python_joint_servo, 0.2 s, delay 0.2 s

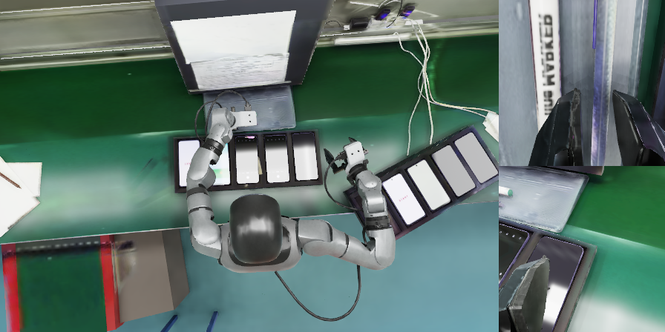R joints 28 -62 -34 -27 64 32 19, 258 -267 148, 81 30 -51, 35 -94 0, 79. L joints -78 20 -61 52 6 27 -63, 384 49 21, 14 -22 -96, -99 -2 -14, 20. Camera 40 26 1257, 15 -1 -99, -7 -100 0
right.servo_j([0.484, -1.090, -0.592, -0.478, 1.120, 0.560, 0.329])
right.gripper.move(0.079)
left.servo_j([-1.361, 0.354, -1.056, 0.909, 0.106, 0.468, -1.099])
left.gripper.move(0.020)

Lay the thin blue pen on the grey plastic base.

right.gripper.move(0.080)
left.servo_j([-1.374, 0.421, -1.055, 0.742, 0.108, 0.562, -1.159])
left.gripper.move(0.024)
